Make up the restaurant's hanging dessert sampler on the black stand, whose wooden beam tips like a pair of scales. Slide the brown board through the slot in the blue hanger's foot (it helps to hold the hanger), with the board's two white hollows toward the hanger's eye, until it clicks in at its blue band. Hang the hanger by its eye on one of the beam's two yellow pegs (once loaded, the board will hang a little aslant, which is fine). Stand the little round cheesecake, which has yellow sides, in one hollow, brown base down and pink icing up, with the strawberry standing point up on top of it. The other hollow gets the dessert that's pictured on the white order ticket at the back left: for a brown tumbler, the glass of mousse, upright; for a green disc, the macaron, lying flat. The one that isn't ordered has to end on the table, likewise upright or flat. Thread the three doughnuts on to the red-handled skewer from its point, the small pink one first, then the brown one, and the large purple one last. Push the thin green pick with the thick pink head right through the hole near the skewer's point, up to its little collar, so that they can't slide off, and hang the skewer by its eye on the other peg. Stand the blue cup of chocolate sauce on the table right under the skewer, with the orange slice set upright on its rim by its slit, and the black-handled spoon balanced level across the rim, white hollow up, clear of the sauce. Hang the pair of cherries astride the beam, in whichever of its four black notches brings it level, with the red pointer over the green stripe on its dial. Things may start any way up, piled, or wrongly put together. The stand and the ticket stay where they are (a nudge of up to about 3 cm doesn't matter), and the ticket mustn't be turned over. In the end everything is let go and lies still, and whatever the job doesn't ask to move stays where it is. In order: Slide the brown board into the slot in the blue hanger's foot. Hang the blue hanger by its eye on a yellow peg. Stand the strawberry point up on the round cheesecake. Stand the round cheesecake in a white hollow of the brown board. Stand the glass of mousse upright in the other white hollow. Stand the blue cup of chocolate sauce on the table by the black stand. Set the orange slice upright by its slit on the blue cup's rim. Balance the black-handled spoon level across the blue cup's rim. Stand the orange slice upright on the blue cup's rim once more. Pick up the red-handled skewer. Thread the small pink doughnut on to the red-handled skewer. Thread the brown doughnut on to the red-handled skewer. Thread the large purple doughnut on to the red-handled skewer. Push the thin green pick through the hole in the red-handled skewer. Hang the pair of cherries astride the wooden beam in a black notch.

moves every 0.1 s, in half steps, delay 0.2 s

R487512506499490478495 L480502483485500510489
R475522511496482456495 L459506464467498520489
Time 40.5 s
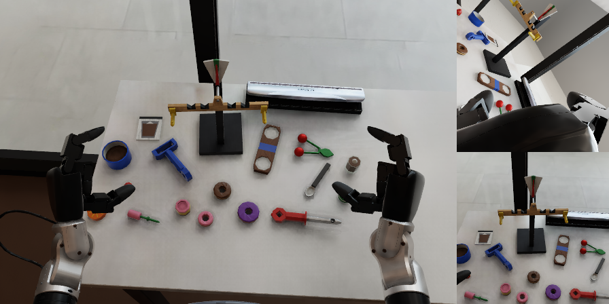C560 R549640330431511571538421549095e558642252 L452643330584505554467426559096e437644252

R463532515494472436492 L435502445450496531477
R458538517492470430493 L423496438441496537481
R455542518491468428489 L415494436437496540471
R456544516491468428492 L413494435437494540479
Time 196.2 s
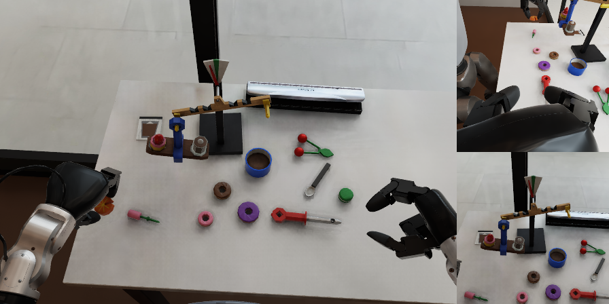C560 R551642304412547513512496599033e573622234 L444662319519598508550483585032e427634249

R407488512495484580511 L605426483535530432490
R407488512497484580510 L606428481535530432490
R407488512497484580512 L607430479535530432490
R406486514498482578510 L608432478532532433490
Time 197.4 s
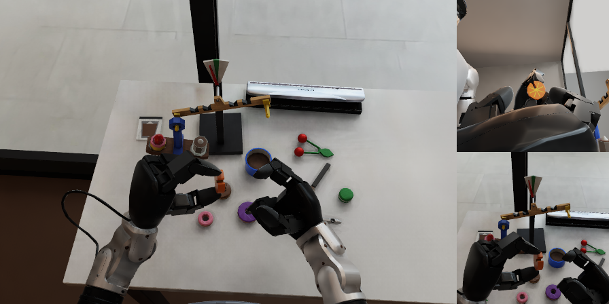C560 R510636313429429496493501600049e544649250 L494628313599510514505404529032e448649255

R485488494504494505505 L512498491
R485488494504494505505 L511496493
R485490494504494505505 L510496492
R485490494504494505500 L510496492
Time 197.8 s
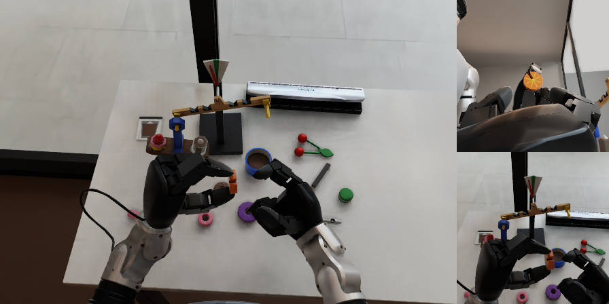C560 R510636313429429496493501600050e544648250 L498627312599502511500403525032e451650257

R485490494502494504500 L509496493
R485490494502494504500 L510496492
R484488495502492504500 L510496492
R483488493502492504500 L510496492
R483490493502492504500 L510496492
R485488494504494505500 L510496492
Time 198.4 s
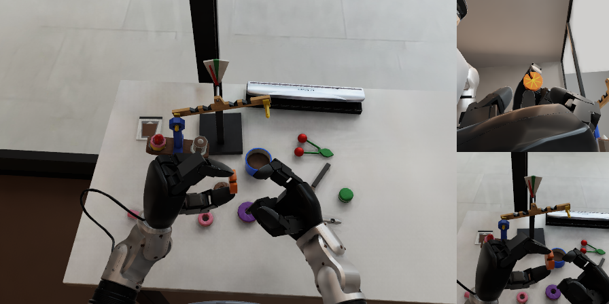C560 R510636313429429496494501600050e544649250 L498627312599502511500403525032e451650257

R485490494504494505500 L508496495
R485490494504494505500 L504498498
R485490494502494504500
R485490494502494504500
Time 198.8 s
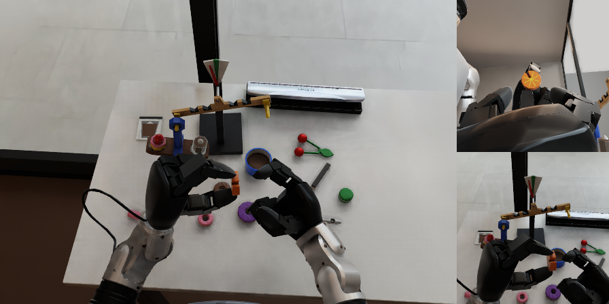C560 R510636313429429496493501600050e544649250 L499627311600502509500403525032e451650257

R485490494502494504500
R485488494502494504500
R485490494502494504500
R485490494502494504500
R485490494502494504500
R485490494502492504500
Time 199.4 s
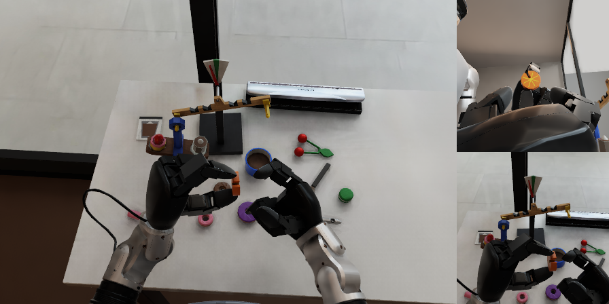C560 R510636313429429496493501600050e544649250 L499627311600502509500403525032e451650257

R485490494502492504500
R485490494502494504500
R485490494504494505500
R485490494504494505500
R485490494504494505500
R485490494502494504500
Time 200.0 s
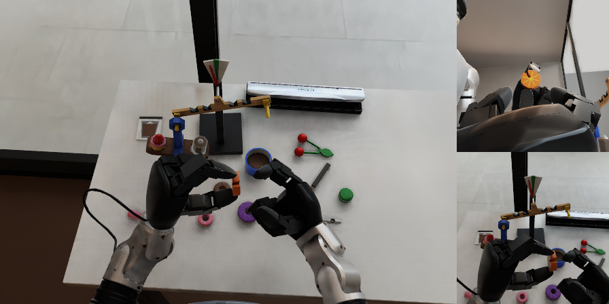C560 R510636313429429496493501600050e544649250 L499627311600502509499403525032e451650257

R485490494502494504500
R487490495503494502500
R489490496503496502500
R489492496502496504500
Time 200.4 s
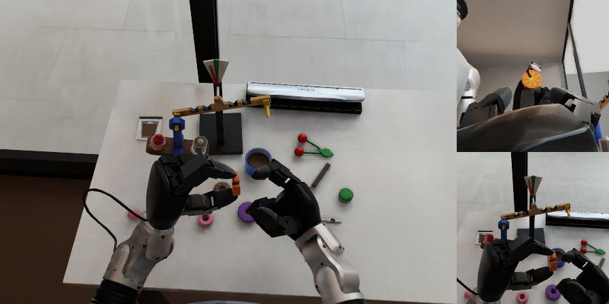C560 R510636313430429495493501600050e544649250 L499627311600502509499403525032e451650257

R490492497
R490492497
R490492497
R490492497
R490492497
R490492497
R492494498
R494496499
R498498499
hold
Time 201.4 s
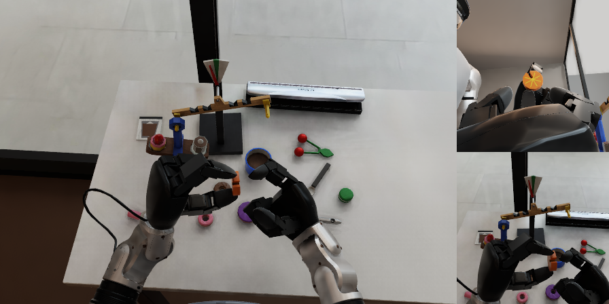C560 R508636312431428494491500600050e544649250 L499627311600502509499403525032e451650257

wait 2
R489488498
R479478499
R473472498
R472472497
R472474497498498499500
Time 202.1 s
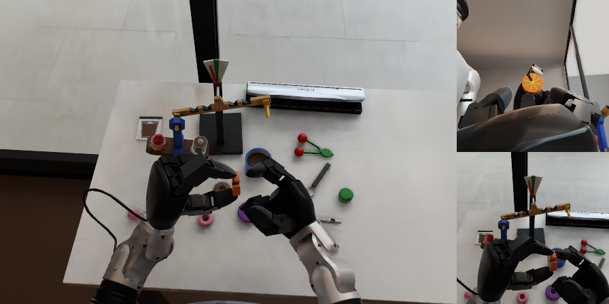C560 R507634312431428493491499600050e543649250 L499627311600502509499403525032e451650257

R469474498
R478484498
R488492497
R496500500
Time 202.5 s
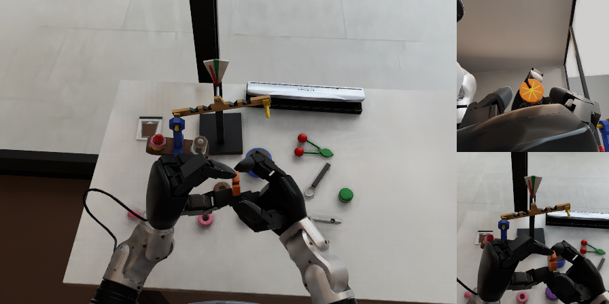C560 R503629312432427494491500600050e542649250 L499627311600502509499403525032e451650257

hold
hold
hold
hold
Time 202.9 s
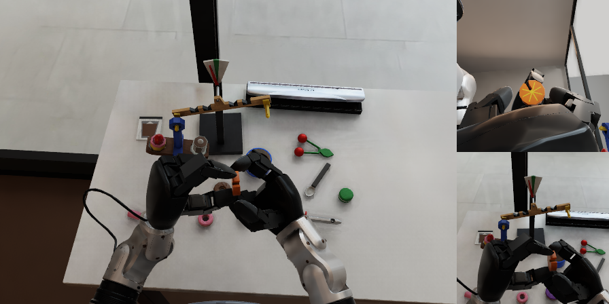C560 R501628312432427493491500600050e541649251 L499627311600502509499403525032e452650257

hold
R498502499498500499460
R498500499498502499460
R498500499500502500460
R500500500500500500472
R500500500500500500472
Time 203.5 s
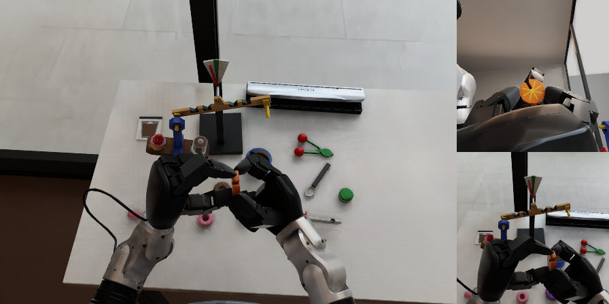C560 R501628312431428494491500600033e541649251 L499627312600502509499403525032e452650257

R501500498500500500472
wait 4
L501500498500500500528
L501500498500500500528
L500500500500500500524
L499500502500498500515
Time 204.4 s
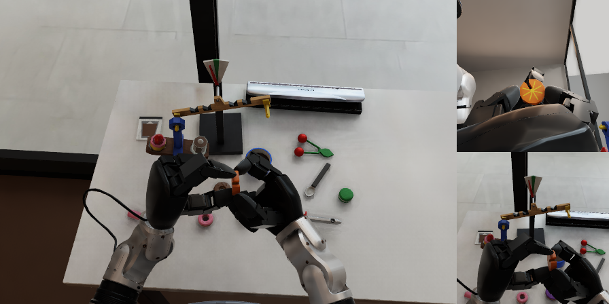C560 R501628312431428494491500600033e541649251 L499627311600502509499403525035e452650257

L499500502500498500511
L499500502500498500508
L499500502500498500507
L499500502500498500506
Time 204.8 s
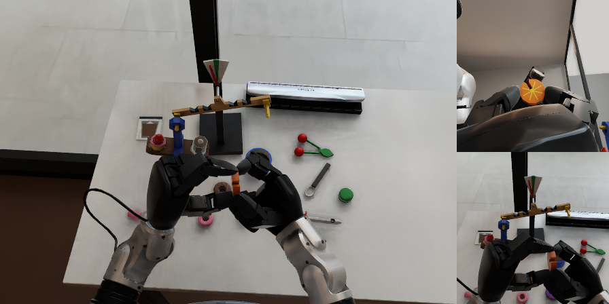C560 R501628312431428494491500600033e541649250 L499627311600502508500403525047e452650257

L499500502500498500505
L499500502500498500505
L499500502500498500505
L497500501500500500505
L497500501500500500505
L498500499499500497505
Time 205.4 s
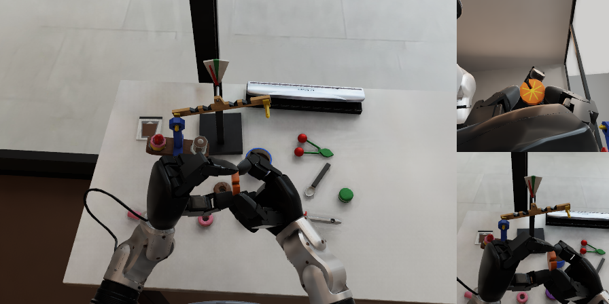C560 R501628312431428494491500600033e541649250 L499627311600502509500403525049e451650257

L476498497498500499505
L454500496500500500505
L431500494496498502500
L425500493492494502500
R506512510517506480490 L407510492472484512500
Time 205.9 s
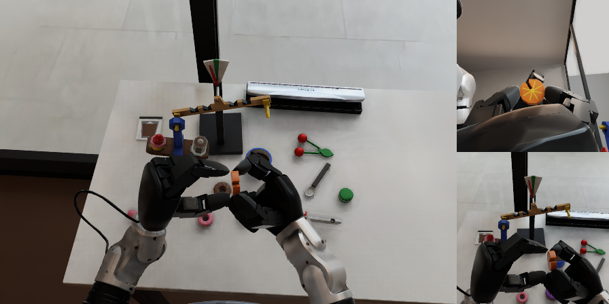C560 R501628312431428494491500600033e541649250 L496627311600503509501403526049e449649256

R512522519532512461490 L395514489458474520500
R519534527547518444490 L383518489448468525496
R522536529553522438490 L380516492447466527500
R523536532555522435490 L377516493446464529494
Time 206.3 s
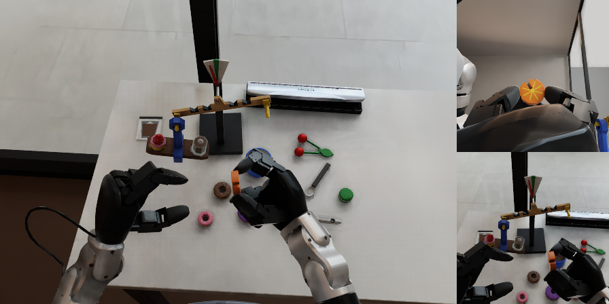C560 R502630313422439488493490599033e543649253 L479632308597516517507411545049e439644245

R525536533555522435490 L374518493448462530495
R524536535556522436490 L373518495448462530493
R525536533556522436490 L370520496447462531494
R525534533556522436490 L369520495446462533492
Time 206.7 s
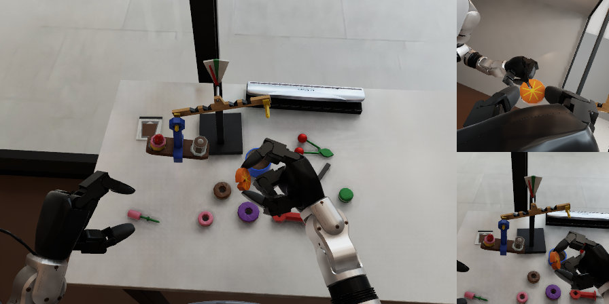C560 R505635318405472485495465593033e547647258 L461637306589538525510430571047e430634233

R525534533556522436490 L367520494446462533494
R525532533555522437490 L370520493447462531492
R525532533556522436490 L370522493447460531494e472438512
R526532534556522436490 L387516494456466527494e476446516
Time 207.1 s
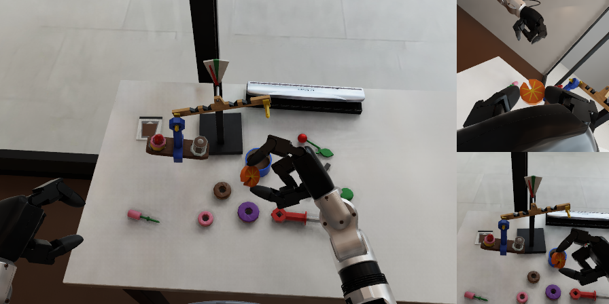C560 R508643323402519495484437576033e550645263 L438643303572566522503464593039e425622229

R526530534556520436490 L403510496465472524500
R526530534556520436490 L437500500483480513500
R525530536556520436490 L462496501492488509500
R527530537558522437490 L478492501500494504500
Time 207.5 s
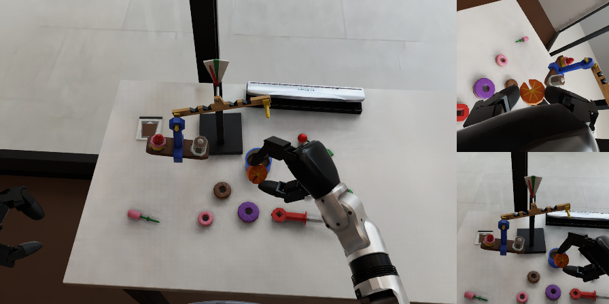C560 R511648327414549514467426558033e552643265 L423647301559579514492489599034e421614231

R526528539559522435490 L483490502501496505500
R527528537557522434490 L485490503
R527528537557522434490 L485490503
R527528537557522434490 L486490504
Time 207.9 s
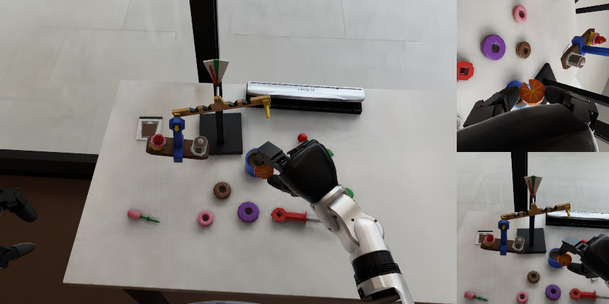C560 R515655333444569545441428536033e553643265 L420648301557581513489492599033e421613231

R527528537559522435490 L485490505
R519526543542518453490 L486490504
R510520550528512472490 L486490504
R505510538513506487490e492488537 L486490504
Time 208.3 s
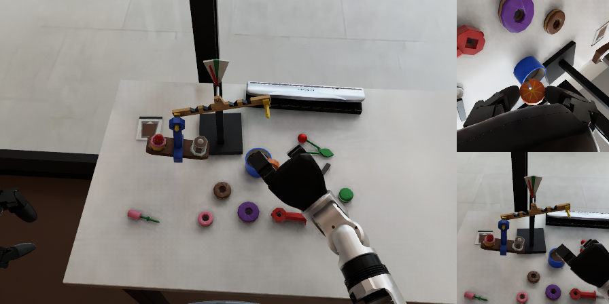C560 R518661338475566571420445523033e552643266 L420648301557581513489493599033e421613231

R509506519506504494490e502490520 L486490504
R510498506 L486490504
R505492508 L486492504
R507492509 L489494503
